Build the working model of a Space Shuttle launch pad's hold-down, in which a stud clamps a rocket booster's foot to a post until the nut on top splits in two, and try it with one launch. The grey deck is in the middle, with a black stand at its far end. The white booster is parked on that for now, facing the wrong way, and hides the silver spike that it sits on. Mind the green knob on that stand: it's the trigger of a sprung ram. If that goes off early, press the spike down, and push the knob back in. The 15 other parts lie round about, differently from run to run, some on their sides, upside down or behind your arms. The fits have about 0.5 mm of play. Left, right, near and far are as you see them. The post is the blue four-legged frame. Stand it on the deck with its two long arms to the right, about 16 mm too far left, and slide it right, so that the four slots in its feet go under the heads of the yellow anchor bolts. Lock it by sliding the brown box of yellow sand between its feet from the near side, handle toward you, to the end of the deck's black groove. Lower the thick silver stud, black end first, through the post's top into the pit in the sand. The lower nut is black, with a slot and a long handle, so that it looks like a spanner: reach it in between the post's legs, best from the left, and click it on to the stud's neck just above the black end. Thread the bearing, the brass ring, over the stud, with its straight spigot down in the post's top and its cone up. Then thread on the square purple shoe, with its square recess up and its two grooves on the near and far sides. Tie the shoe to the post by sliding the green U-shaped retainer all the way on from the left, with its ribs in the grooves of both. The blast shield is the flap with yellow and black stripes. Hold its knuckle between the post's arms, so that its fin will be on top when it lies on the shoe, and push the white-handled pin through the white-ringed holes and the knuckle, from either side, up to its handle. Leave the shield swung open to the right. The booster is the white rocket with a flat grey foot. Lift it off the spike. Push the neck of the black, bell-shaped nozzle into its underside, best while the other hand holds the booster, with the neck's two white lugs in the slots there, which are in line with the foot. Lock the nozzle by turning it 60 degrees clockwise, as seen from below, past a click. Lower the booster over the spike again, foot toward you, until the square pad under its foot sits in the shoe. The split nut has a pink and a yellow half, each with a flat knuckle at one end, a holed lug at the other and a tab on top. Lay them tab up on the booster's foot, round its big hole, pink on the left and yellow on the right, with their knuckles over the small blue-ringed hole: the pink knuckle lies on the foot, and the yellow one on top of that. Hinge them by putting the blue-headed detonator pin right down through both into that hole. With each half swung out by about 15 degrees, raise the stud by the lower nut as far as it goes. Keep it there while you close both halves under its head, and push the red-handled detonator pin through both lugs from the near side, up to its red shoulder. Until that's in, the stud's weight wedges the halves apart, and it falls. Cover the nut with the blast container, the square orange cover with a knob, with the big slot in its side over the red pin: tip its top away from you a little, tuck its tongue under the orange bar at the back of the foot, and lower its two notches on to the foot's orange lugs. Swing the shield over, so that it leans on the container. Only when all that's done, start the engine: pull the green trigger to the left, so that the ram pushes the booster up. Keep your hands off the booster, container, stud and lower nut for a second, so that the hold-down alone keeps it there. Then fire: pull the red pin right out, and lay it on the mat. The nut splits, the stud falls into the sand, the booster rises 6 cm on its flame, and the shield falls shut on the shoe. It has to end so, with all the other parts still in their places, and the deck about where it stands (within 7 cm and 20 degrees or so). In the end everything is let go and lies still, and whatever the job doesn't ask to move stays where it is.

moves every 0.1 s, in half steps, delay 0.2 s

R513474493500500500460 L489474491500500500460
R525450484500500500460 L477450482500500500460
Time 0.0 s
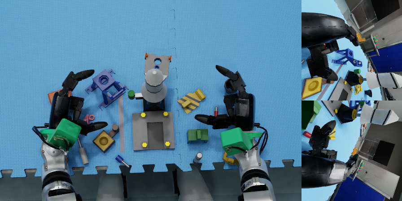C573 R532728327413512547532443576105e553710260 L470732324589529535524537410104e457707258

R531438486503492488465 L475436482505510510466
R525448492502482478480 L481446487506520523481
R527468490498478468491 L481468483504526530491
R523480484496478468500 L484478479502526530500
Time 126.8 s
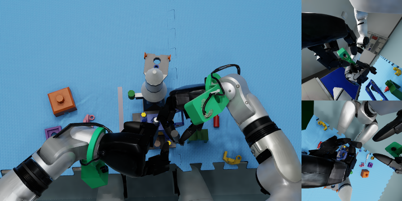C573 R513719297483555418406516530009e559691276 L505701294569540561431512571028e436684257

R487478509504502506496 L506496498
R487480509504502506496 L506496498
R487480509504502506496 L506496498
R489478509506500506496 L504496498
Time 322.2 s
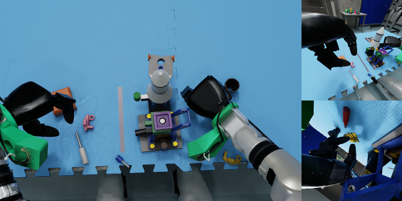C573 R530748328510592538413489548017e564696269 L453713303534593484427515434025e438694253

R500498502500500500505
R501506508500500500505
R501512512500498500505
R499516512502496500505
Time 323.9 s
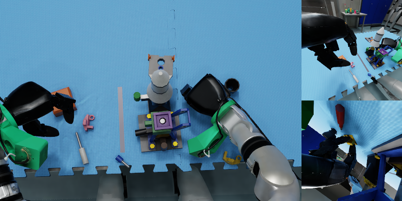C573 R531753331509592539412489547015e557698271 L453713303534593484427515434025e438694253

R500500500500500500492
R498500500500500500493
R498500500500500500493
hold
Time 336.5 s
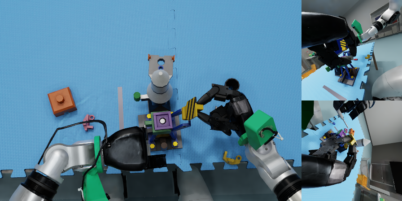C573 R524713313400495502503489599011e576701251 L499725288539589523408535520015e440698251

R490496497 L549492492499500490490
R490496497 L541498493499500492490
R492496497 L539502493500500494490
R494498500 L541504493500500494490
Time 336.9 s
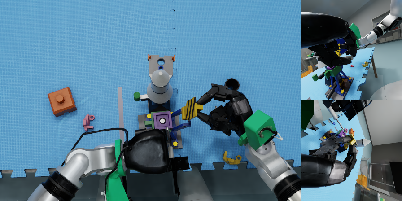C573 R524713313400495502503488599011e576701252 L512723286547585521412544518015e446704252

L533506494
L522504496500500496490
L518508495
L516510497
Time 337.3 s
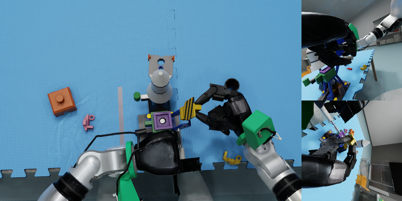C573 R523713312400495501502488599011e576701252 L518723285550584521414547518014e450706253

L518510499
L516510499
L516510499500502498490
L514508499
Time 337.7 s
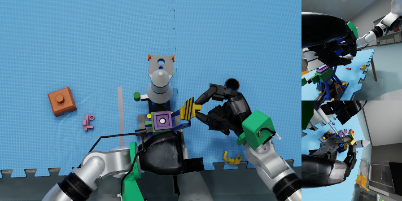C573 R523713312400495501502487599011e576701252 L520725286550584521414548517014e451707253

L510504499
L508500497e508508495
L506498496e508508495
L504496498
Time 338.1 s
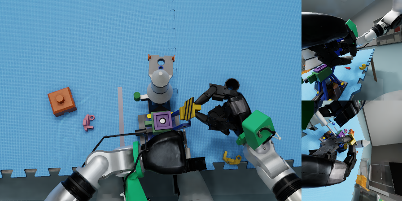C573 R523713312400495501502487599011e576701252 L521727286551584521414548517014e453707254

L502498498
L504498496
L504498496
L504498496
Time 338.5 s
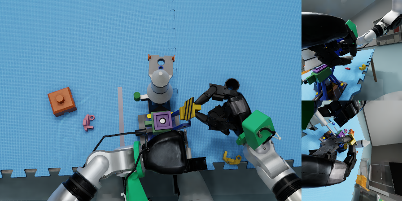C573 R523713312400495501502487599011e576701252 L521726286551583521414548517014e453708253

L504498496
L504498496
L504498496
L502498496
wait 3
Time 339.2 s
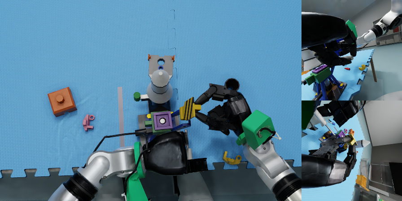C573 R523713312400495501502487599011e576701252 L522726286551583521414548518014e454708253

hold
R500504498498498500493
R500508498496494498493
R502510498494494498493
R502512498494494498493
R504510498
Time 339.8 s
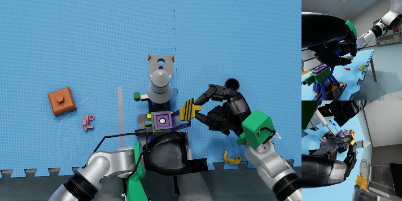C573 R522713312400496499499488599011e575701252 L522726285551583521414548518014e454708253

R504506502
hold
hold
hold
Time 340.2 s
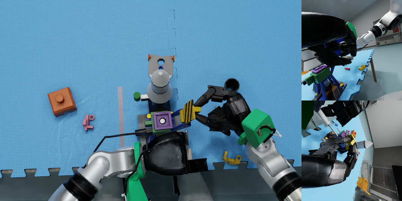C573 R523715312400497496497490599011e575701252 L522726285551583521414548518014e454708253

hold
hold
R500502500
R500504500
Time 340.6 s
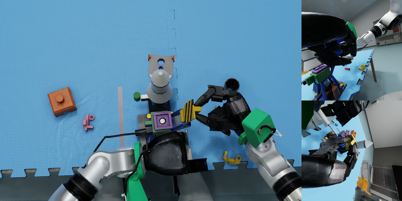C573 R523715312400497497497490599011e575701253 L522726285551583521414548518014e454708253

R500506500
R500506500
R500506500
R500506498
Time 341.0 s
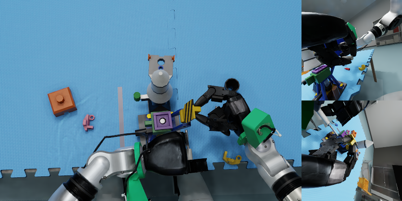C573 R523716312400496497497491600011e575701253 L522726285551583521414548518014e454708253

R500506500
R500506498
R500508498502500500493
R500508498
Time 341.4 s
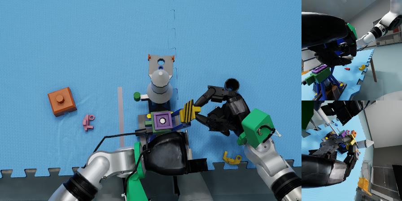C573 R523716312400496497497491600011e574702253 L522726285551583521414548518014e454708253

R500508498
R502510498
R502510498
R502510498
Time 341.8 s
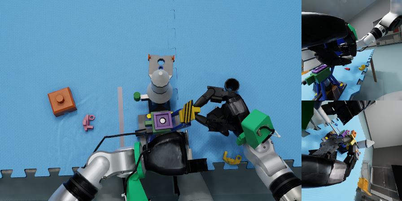C573 R523717312400495497497490599011e574702253 L522726285551583521414548518014e454708253

R502510498
R500508498
R500506498
R500504498
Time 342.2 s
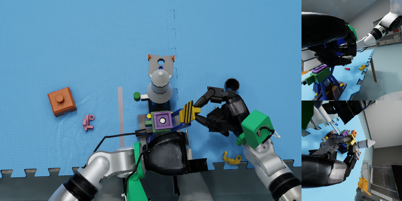C573 R523718312400495497497490599011e573703253 L522726285551583521414548518014e454708253

hold
R500504498
hold
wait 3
L500504504500498500491
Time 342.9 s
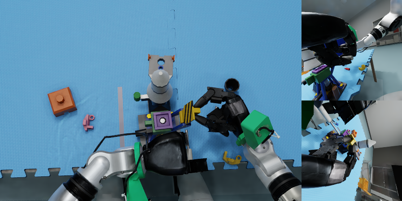C573 R523718312400495497497490599011e573703253 L522726285551583521414548518014e454708253

L498506506500496500491
L497510508500494500491
L497510510498492500491
L497508510
L498504506
